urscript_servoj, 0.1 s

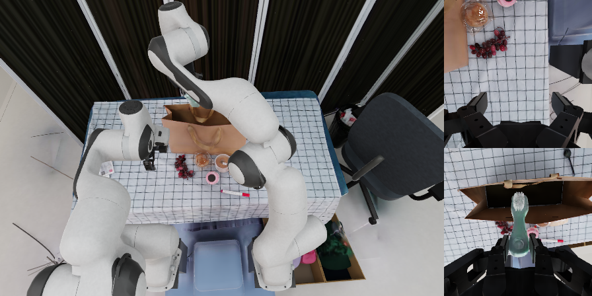R joints 22 29 17 -53 -7 75 -3, 545 109 466, -9 -5 -99, -9 -99 6, 28. L joints 1 -40 -1 -154 0 113 46, 325 251 307, -3 1 -100, -100 1 3, 85. Camera -128 -19 1227, 48 -1 -88, 0 -100 0
servoj([0.3890, 0.5105, 0.3032, -0.9258, -0.1298, 1.3153, -0.0500]) # right
rq_move(172) # right
servoj([0.0191, -0.6949, -0.0195, -2.6886, -0.0004, 1.9636, 0.8025]) # left
rq_move(0) # left

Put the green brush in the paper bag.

servoj([0.4098, 0.5572, 0.3253, -0.8054, -0.1069, 1.2587, -0.0857]) # right
rq_move(254) # right
